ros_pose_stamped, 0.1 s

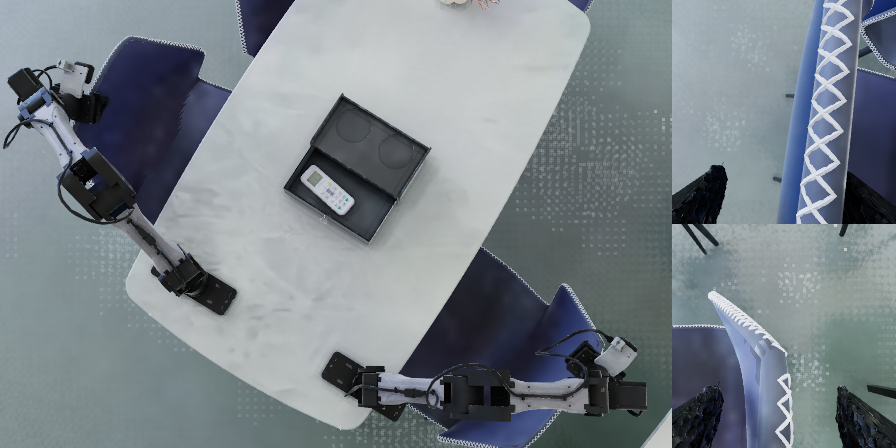R 319 -627 65, 55 -3 -84, -15 -99 -6, 65. L 241 652 61, 54 0 -84, 22 -96 14, 65. Camera 22 -139 1835, 14 8 -99, 51 -86 0
right_pose: {position: {x: 0.3186, y: -0.6269, z: 0.0651}, orientation: {x: -0.955, y: 0.080, z: -0.286, w: 0.008}}
right_gripper: {position: 0.0652}
left_pose: {position: {x: 0.2406, y: 0.6525, z: 0.0614}, orientation: {x: 0.950, y: 0.128, z: 0.281, w: 0.036}}
left_gripper: {position: 0.0652}

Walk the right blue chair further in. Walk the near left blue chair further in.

right_pose: {position: {x: 0.3195, y: -0.6264, z: 0.0661}, orientation: {x: -0.955, y: 0.083, z: -0.285, w: 0.008}}
right_gripper: {position: 0.0663}
left_pose: {position: {x: 0.2416, y: 0.6502, z: 0.0706}, orientation: {x: 0.950, y: 0.123, z: 0.284, w: 0.036}}
left_gripper: {position: 0.0654}
